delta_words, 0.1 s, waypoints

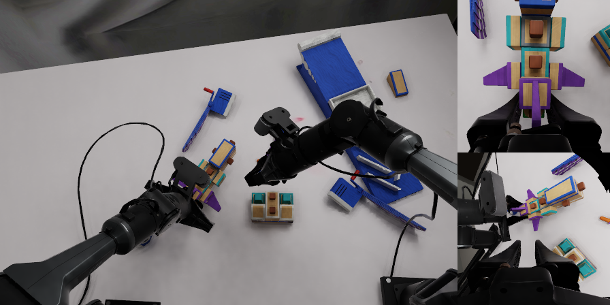R -15 658 248, -72 69 -10, 52 62 58, 20. L -167 773 235, 8 93 35, 81 14 -57, 31. Camera 843, -9 91 41, 99 10 0

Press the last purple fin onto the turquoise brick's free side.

R up 8 away 1 tipaway 1 tipleft 1 open 1 L left 9 down 3 near 20 tipnear 8 ccw 13 tipright 2 close 31
